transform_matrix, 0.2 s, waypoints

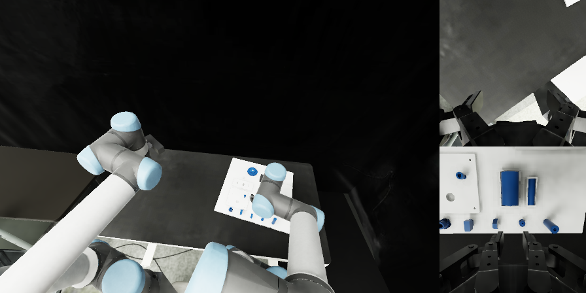R 320 -250 108, 0 0 -100, -27 -96 0, 27. L 336 247 307, 3 0 -100, -68 -74 -2, 85. Camera -127 -43 964, 70 1 -71, 3 -100 3
right matrix: 0.963 -0.268 -0.001 0.320 -0.268 -0.963 -0.003 -0.250 0.000 0.003 -1.000 0.108; gripper: 0.027
left matrix: 0.736 -0.676 0.026 0.336 -0.676 -0.737 0.003 0.247 0.017 -0.020 -1.000 0.307; gripper: 0.085

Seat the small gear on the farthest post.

right matrix: 0.964 -0.266 0.000 0.342 -0.266 -0.964 0.001 -0.173 0.000 -0.001 -1.000 0.104
left matrix: 0.736 -0.676 0.026 0.335 -0.676 -0.736 0.003 0.247 0.017 -0.020 -1.000 0.307
